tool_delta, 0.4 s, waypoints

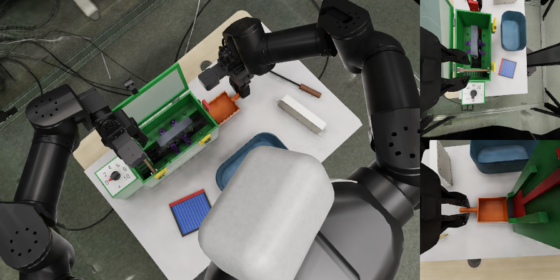R 99 1193 385, 10 97 -20, -59 22 78, 18. L -203 1018 167, 15 97 -20, -79 0 -62, 32. Camera 1222, 0 98 19, 100 0 0

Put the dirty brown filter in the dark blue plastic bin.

R501502498500500500483 L500499541500500500499
